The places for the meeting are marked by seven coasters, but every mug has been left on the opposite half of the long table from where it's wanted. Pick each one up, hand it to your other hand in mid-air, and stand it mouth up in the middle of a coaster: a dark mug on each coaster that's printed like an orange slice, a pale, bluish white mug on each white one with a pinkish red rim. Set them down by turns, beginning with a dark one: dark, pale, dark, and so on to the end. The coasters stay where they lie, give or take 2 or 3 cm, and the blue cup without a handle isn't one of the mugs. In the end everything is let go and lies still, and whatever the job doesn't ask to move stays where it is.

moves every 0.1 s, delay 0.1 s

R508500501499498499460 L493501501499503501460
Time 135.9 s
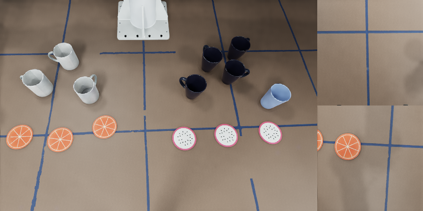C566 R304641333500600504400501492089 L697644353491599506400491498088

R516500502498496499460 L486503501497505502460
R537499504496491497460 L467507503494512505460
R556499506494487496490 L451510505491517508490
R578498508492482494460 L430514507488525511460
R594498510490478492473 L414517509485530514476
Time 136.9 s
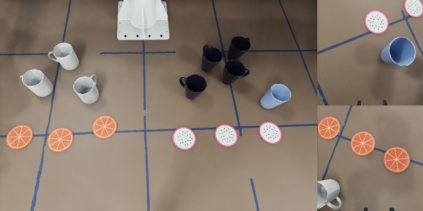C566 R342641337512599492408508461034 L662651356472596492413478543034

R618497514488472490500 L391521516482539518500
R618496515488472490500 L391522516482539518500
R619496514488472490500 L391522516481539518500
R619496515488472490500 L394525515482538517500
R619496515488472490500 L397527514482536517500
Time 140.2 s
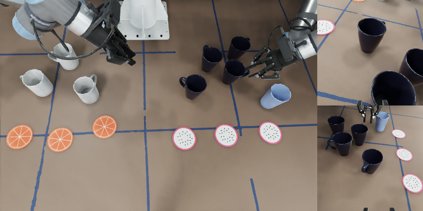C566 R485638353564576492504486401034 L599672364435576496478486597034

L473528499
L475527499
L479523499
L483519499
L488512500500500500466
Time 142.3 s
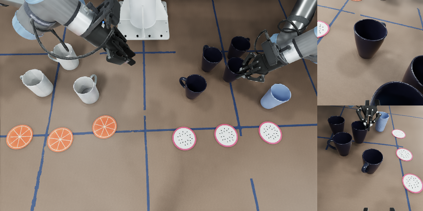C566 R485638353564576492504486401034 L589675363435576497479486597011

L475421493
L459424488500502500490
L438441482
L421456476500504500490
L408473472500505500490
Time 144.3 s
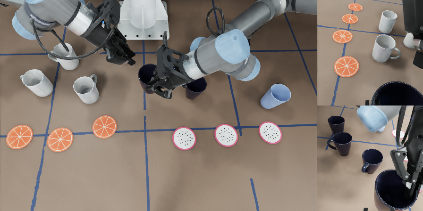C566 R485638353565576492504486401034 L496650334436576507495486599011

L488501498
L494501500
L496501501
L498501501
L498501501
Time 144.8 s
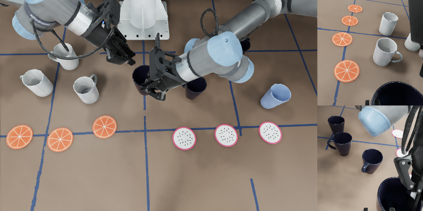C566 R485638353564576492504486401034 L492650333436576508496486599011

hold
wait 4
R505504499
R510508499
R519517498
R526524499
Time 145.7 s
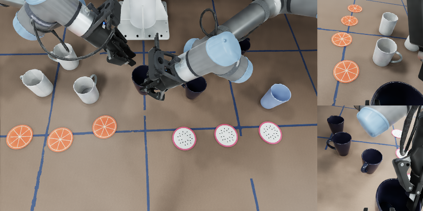C566 R485639352564576492504486401034 L492650333436576508496486599011

R528528499
R528529499
R524526500
R521523500
R517519500
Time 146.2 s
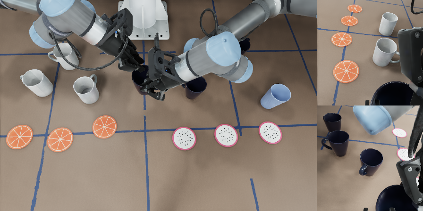C566 R493646351564576492504486401034 L492650333436576508496486599011

R514515501
R509510501500500499466
R506506502500500499466
R503503502500500499466
R502502502
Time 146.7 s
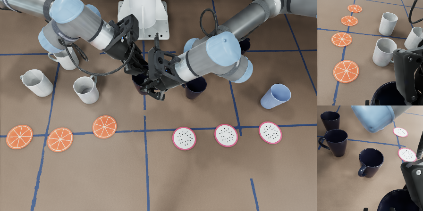C566 R496650351565576492504486401029 L492650333436576508496486599011

R501501502500500500476
R501501502500499500488
R501501502500499500489
R501501502500499500489
hold
hold
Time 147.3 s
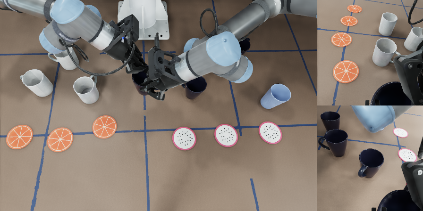C566 R497651351565576492504486401012 L492650333436576508496486599011

hold
hold
L501500499500500500523
L501500499500500500523
L501500499500500500523
L501499499500500500523
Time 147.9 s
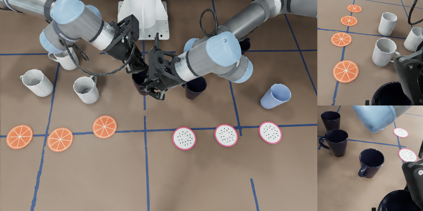C566 R497651351565576492505486401011 L492650333436576508496486599016

L504492500500500500513
R499499498 L508485500
R499499498 L516470500
R499499498 L523457500
R493502494 L527459508495500500500
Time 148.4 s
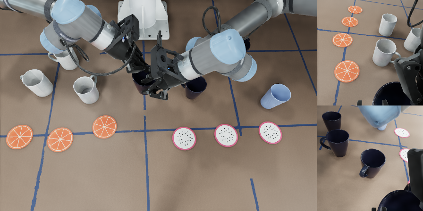C566 R497651352565576493505486401011 L494647333436576508496486599033

R486505490500502500490 L529465517491500500500
R469514479 L524479524488500500500
R454522469500504501490 L519491526486500499500
R437530458500505501490 L512498522489500499500
R425536449500506501490 L507501516493500500500
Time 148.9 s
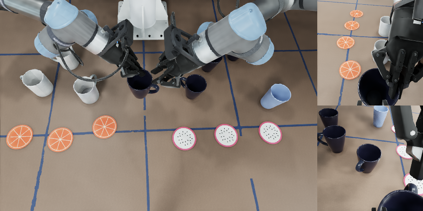C566 R491653347565576491503486401011 L501638337436577501496495600033

R417541444500506500490 L503501510496500500500
R413544442500506500490 L501501506
R420544447500506500490 L500501504
R427542452501505500490 L499501503
R445537464501504500490 L499501503
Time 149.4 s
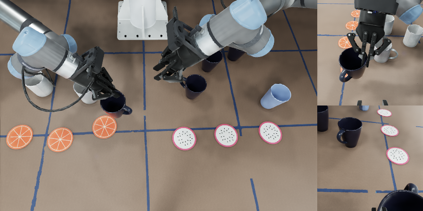C566 R468665331564576487497486401011 L503638340436577497495500600033

R460533475501503500490 L499501502
R475524485
R485516492
R492509496
R495505498
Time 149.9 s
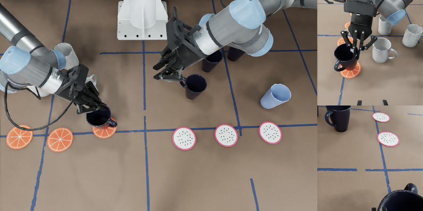C566 R456674324564576486494487401011 L503638340436577497496500600033

R497502499
hold
hold
hold
hold
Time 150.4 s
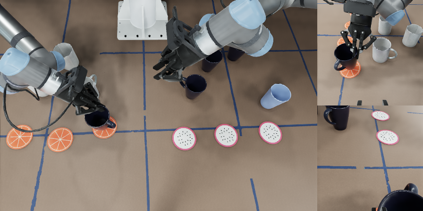C566 R455675323564576486494487401011 L503638340436577497496500600033

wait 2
R502504500
R502509500
R502513499
R503516499
R504515501
R503513501
R503510501500500500523
R503507501500500500523
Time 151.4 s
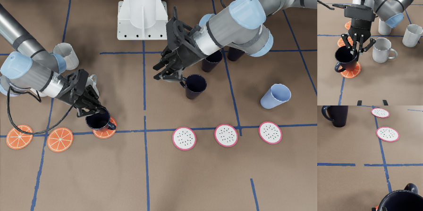C566 R455679323563576486494487401011 L503638340436577497496500600033

R503505501500500500523
R502503501500500500523
R501495502500500500519
R500487502
R497471503
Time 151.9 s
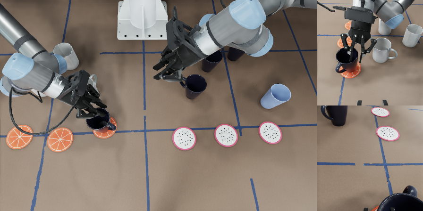C566 R456679323563576486494486401034 L503638340436577497496500600033

R493456503
R483451513
R475451525
R462461545502501500500
R452470562503501500500
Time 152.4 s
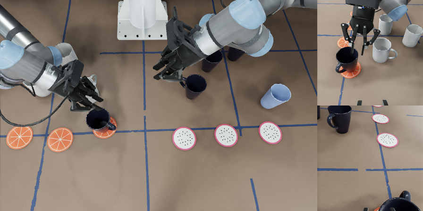C566 R453668326564576486494487401034 L503638340436577497496500600033

R444481575504502500500
R440489584505502500500
R437495588505502500500
R436497590505502499500
R436499591505502499500
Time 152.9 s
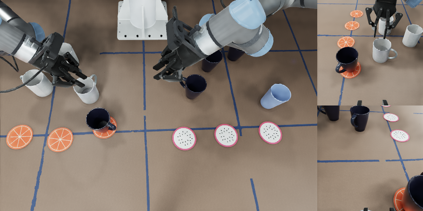C566 R437663348563576488492491401034 L503638340436577497496500600033

R436499592505502499500
R436500592505502499500
R436500592504503500500
R437503590504503500500
R438506588504503500500
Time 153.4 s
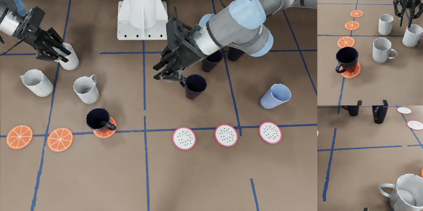C566 R417664376564576490490496401034 L503638340436577497496500600033

R445511577504502500500
R452515567504502500500
R465518549
R475520534
R484516520
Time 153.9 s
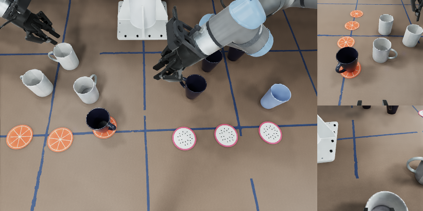C566 R402668398564577491487499401034 L503638340436577497496500600033

R490511511
R495507506
R497503503
R498502502
hold
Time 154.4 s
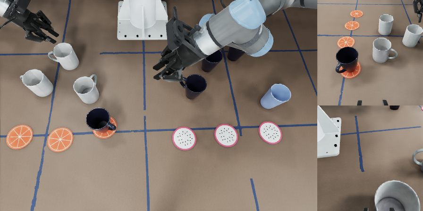C566 R399671402564577492487500401034 L503638340436577497496500600033

hold
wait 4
R506506499
R511512498
R518521497
R524529497
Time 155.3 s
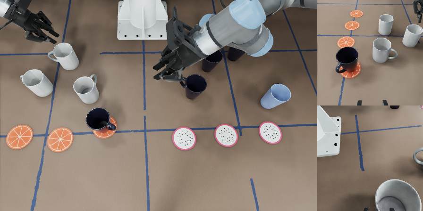C566 R400672402563577492487500401034 L503638340436577497496500600033

R525530497
R524529497
R520524498
R517519498
R512512499500500499466
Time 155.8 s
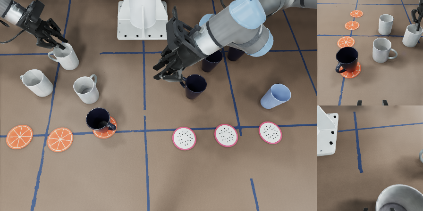C566 R406680401563577492487500401034 L503638340436577497496500600033

R507506499500500499466
R504502500500500500466
R502499500
R502498500500500500476
R502499500500500500489
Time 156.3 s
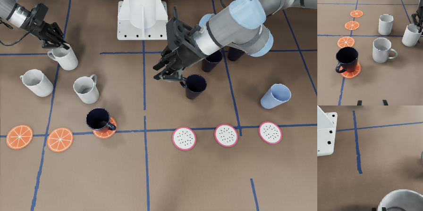C566 R408682400564577492487500401011 L503638340436577497496500600033

R501499500500500500489
R501499500500500500489
hold
R501492500
R501485500
R500468500
R500454500
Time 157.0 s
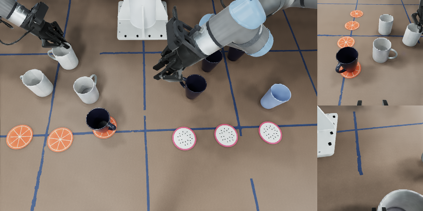C566 R409681401563577492487500401011 L503638340436577497496500600033

R508440495500499500490
R517430491
R539433481500497500490
R557440472500497500490
R575455463500496499490
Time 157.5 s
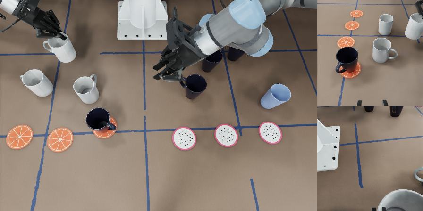C566 R413664399563577493488500401011 L503638340436577497496500600033

R588467456500495499490
R596478452499494499490
R600485450499494500490
R602490449499494500490
R603492448500494500490
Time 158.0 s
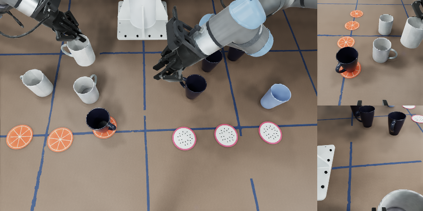C566 R439654386564577496493500400011 L503638340436577497496500600033

R604493448500494500490
R604493448500494500490
R603493449500494500490
R602493449500494500490
R592494454500495500490
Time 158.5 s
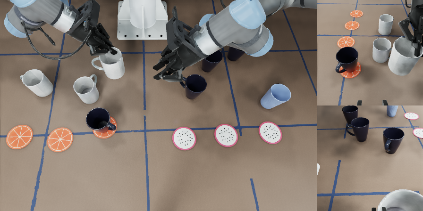C566 R469653371564577500499500400011 L503638340436577497496500600033

R583494458500496500490
R565495467500497500490
R550496474
R533497483
R520498489
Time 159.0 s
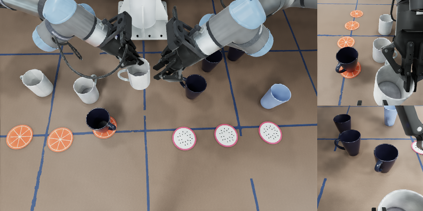C566 R492652360564577503504501400011 L503638340436577497496500600033

R511499494
R505500496
R502500498
hold
hold
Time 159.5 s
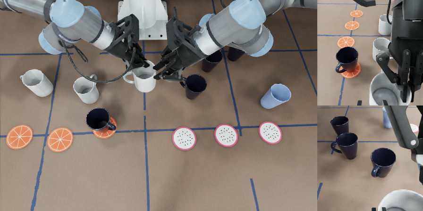C566 R496651357564577503504500400011 L503638340436577497496500600033

hold
hold
hold
hold
hold
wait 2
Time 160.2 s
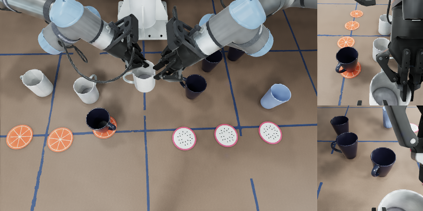C566 R496651357564577503504500400011 L503638340436577497496500600033

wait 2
L495504500
L490508499
L480517499
L472524499
L470528499
L470529499
L474526499
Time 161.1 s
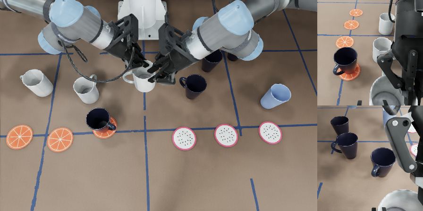C566 R496651357564577503504500400011 L497644340436577497496500600033

L478523499
L483518499
L486514499
L491509499500501500466
L494505499500501500466
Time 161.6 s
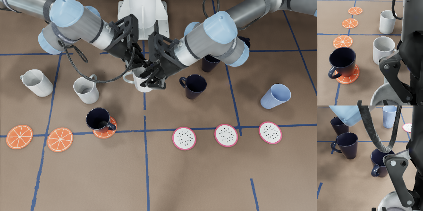C566 R496651357564577503504500400011 L491650340436577497496500600033

L497502500500501500466
L498500500
L499500500500500500481
L499500499500500500488
L499499499500500500488
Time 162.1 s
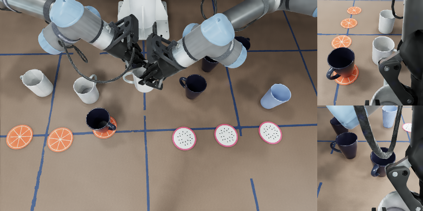C566 R496651357564577503504500400011 L490651340436577498496500600012

L499499499500500500488
R500499500500499500523
R500499500500499500523
R500498500500499500523
R500498500500499500523
R497492499500500500519
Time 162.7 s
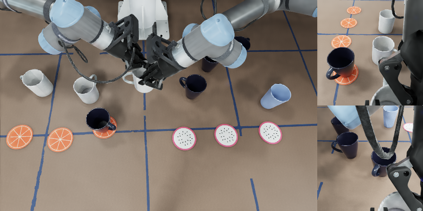C566 R496651358564577503504501400024 L490651340436577498496500600011

R493487498
R485472498
R478461497
R474458487497500500500 L506502494500499500490
R473459477494500500500 L512505488500497500490
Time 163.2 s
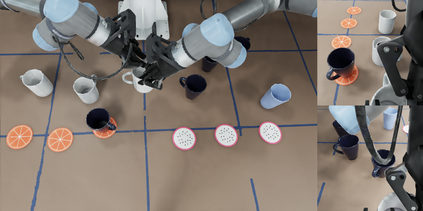C566 R493646357564577503505500400034 L490651340436577498496500600011

R476469463491500499500 L526511473500495500490
R479480452488500499500 L539518460500492500490
R484489454488500499500 L555525445500489500490
R489496458489500499500 L566530435500487500490
R493499470492500500500 L574533427500485500490
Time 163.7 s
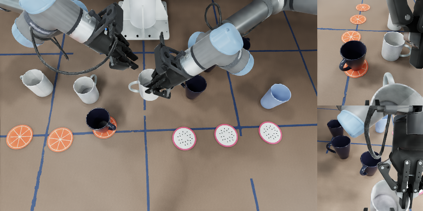C566 R487637347565576497505492400034 L498655331436577494490500600011

R496500481495500500500 L578535423500484500490
R498500489 L580536422500484500490
R499500494 L580537422500484500490
R499500496 L571535430500486500490
R499500497 L563534437500488500490
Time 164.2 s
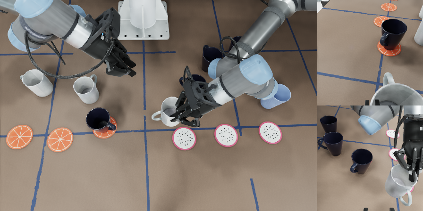C566 R486637341565576493505486401034 L520665308438577484475500597011

R499500498 L548531453500491500490
L535528466500493500490
L522520479500496500490
L513513488
L507507494
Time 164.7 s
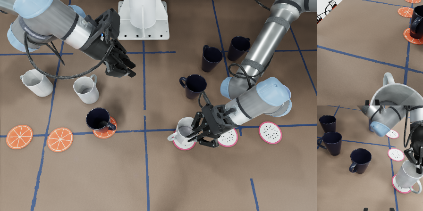C566 R485637341565576492505486401034 L534674295440577478466500594011

L503503497
L502501499
hold
hold
hold
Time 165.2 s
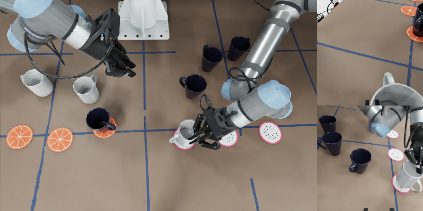C566 R485637341565576492505486401034 L535676293440577478465500594011

hold
L500504500
L499509500
L499513500
L498516500
L497515502
L497513502
L497510502500500500522
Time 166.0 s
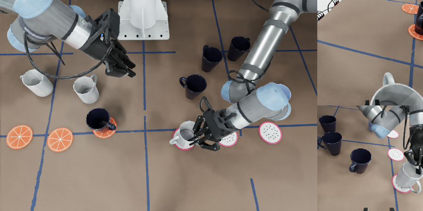C566 R485637341565576492505486401034 L535679293440577477465500594011

L497507502500500500522
L497505502500500500522
L498504502500500500522
L499496503501500500513
L500489503
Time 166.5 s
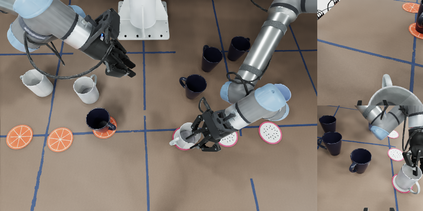C566 R485637341565576492505486401034 L535680293440577477465501594033

L502473503
L506460504
L511453512501503500500
L515452523502506500500
L520459545503512500500
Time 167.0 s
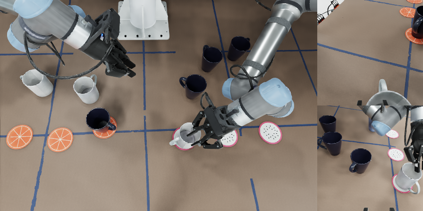C566 R485637341565576492505486401034 L535672295440577478466500594033

L525467564505517501500
L529478581506521501500
L531487592508524501500
L532496596508526501500
L532502597508526501500
